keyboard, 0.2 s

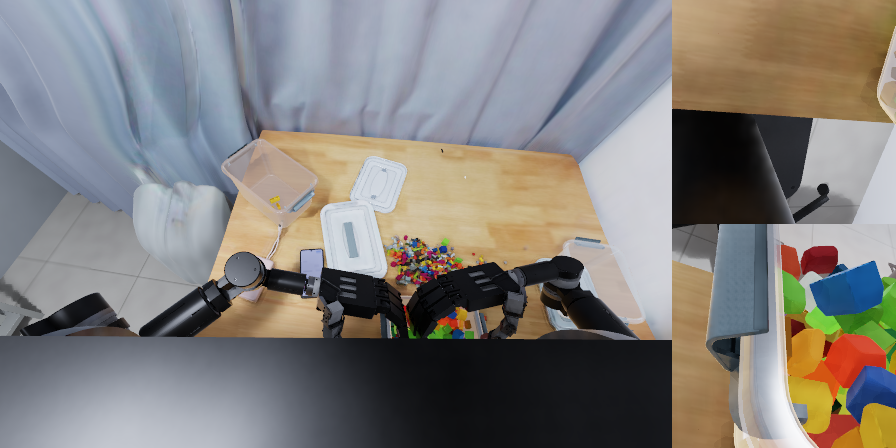R 326 774 125, -38 -5 -92, -72 64 26, 106, tips -35 85 167, 35 199 218, 32 226 194, 34 243 161. L 53 762 110, 40 4 -92, -66 -68 -31, 107, tips -30 -94 161, 30 -207 205, 24 -232 180, 22 -248 147. Base. Camera 914, 0 86 50, 100 0 0

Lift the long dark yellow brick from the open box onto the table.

R> d1 f1 L> x1
